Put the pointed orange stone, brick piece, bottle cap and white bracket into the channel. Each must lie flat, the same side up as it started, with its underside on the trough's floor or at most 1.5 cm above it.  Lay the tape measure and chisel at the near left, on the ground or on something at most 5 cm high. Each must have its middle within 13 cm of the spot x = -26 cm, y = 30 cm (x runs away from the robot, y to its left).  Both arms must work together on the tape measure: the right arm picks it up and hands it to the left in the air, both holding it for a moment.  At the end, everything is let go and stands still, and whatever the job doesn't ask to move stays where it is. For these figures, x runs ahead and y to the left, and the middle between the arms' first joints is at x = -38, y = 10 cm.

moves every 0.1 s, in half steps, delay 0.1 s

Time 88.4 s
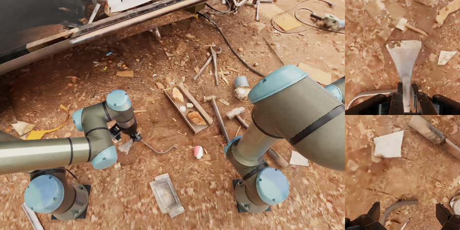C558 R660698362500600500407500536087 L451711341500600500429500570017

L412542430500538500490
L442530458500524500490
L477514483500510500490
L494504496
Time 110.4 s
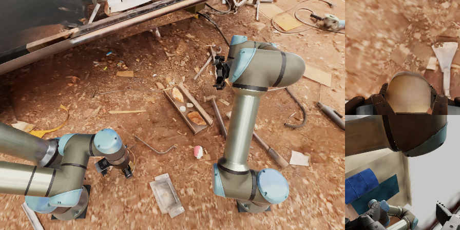C558 R544650390447450431487425565088 L449717310500600500446500584063

L500534498
L500534500
L500532500
L500532500
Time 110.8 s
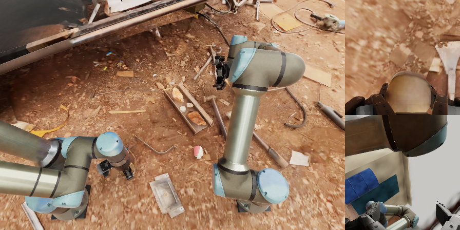C558 R544650390447450431487425565088 L449723310500600500446500584063

L500532500
L500526500
L500520500
L500516500
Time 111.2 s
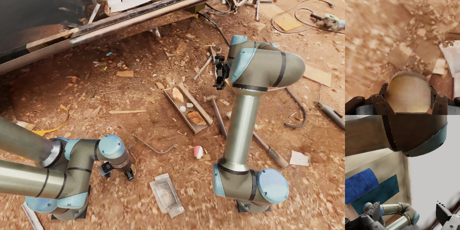C558 R544650390447450431487425565088 L450728310500600500446500584063

L500512500
L500508500
L500502500500500500514
L500502500500500500513
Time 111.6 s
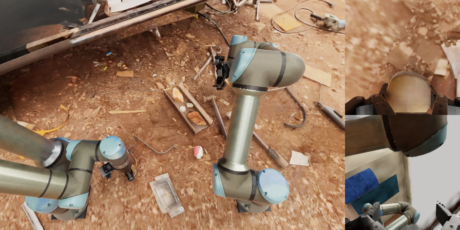C558 R544650390447450431487425565088 L450730310500600500446500584063

L500494500500500500513
L500490500500500500510
L500480500
L502472500
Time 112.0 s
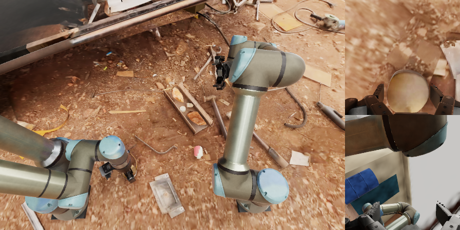C558 R544650390447450431487425565088 L449729310500600500446500584075

L502466500
L502466500
L502466500
L502466500
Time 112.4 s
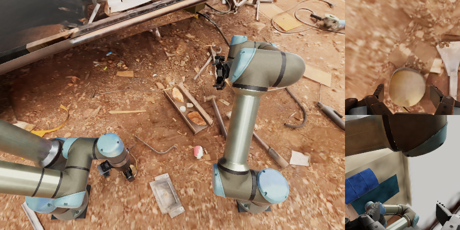C558 R544650390447450431487425565088 L449723310500600500446500584075

L502466500500500500512
L502468500500500500512
L502480500500500500512
L502492500
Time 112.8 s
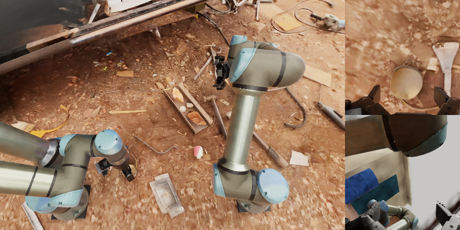C558 R544650390447450431487425565088 L449717310500600500446500584086

hold
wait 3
L502488500
L508458500
L512418501
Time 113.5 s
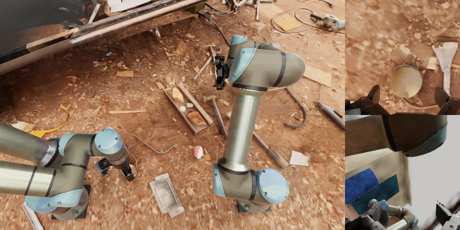C558 R544650390447450431487425565088 L450716310500600500446500584087

L510388501
L500378500
L490390499
L488422499
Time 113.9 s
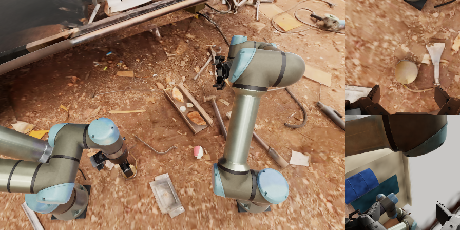C558 R544650390447450431487425565088 L451697310500600500446500584087

L492462500
L498490500
hold
hold
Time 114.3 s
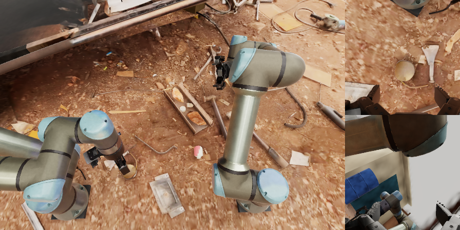C558 R544650390447450431487425565088 L449689310500600500446500584087

hold
hold
hold
hold
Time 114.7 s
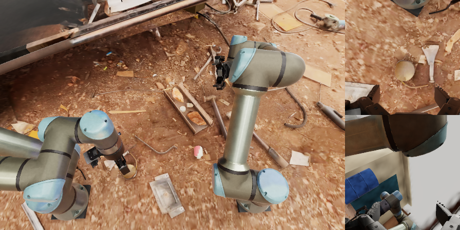C558 R544650390447450431487425565088 L450689310500600500446500584087

hold
hold
hold
hold
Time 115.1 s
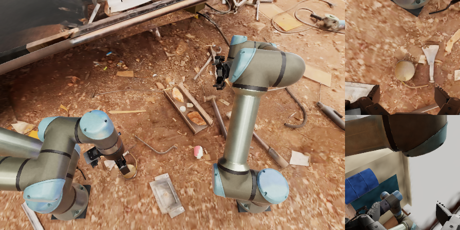C558 R544650390447450431487425565088 L450689310500600500446500584087

hold
hold
hold
hold
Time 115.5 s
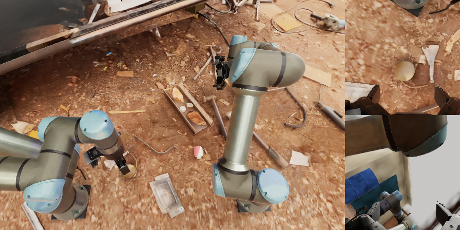C558 R544650390447450431487425565088 L450689310500600500446500584087

done
